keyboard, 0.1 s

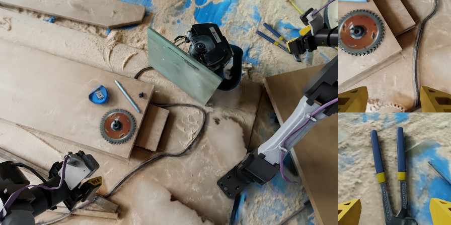R 473 718 496, -41 75 52, 76 -3 65, 66. L -213 592 6, 45 80 41, 69 -1 -73, 47. Camera 770, -1 96 27, 100 1 0

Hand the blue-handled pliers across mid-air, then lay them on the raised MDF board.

R> x1
